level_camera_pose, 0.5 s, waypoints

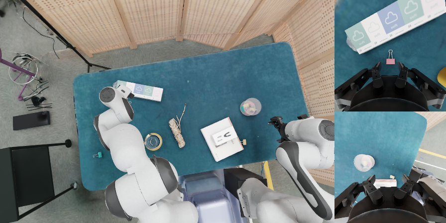R 534 969 16, 0 100 0, 41 0 -91, 85. L -250 1131 168, 0 100 0, 82 0 -58, 55. Camera 1181, 0 99 12, 100 0 0
R634742254500600500541500409085 L438783292500600500582500442055

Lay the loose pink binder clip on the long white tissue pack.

L438791291500600500583500444055
